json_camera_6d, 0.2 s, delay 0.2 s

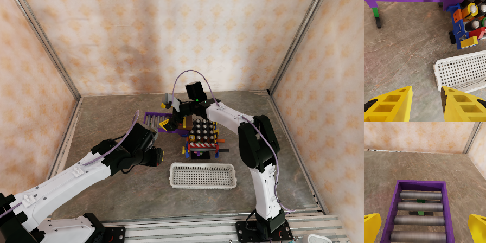R -85 -28 852, -92 20 34, 1 -84 54, 92. L -107 127 732, 28 15 95, 95 5 -29, 32. Camera 833, 2 -62 -78
{"right": {"position": [-0.085, -0.028, 0.852], "rotation": [-0.393, -0.500, -0.772, 0.014, -0.843, 0.538], "gripper": 0.092}, "left": {"position": [-0.107, 0.127, 0.732], "rotation": [0.096, -0.987, 0.133, 0.955, 0.053, -0.292], "gripper": 0.032}}

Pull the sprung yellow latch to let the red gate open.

{"right": {"position": [-0.062, -0.029, 0.835], "rotation": [-0.408, -0.522, -0.749, 0.011, -0.823, 0.568], "gripper": 0.093}, "left": {"position": [-0.107, 0.127, 0.732], "rotation": [0.097, -0.986, 0.134, 0.955, 0.054, -0.291], "gripper": 0.032}}
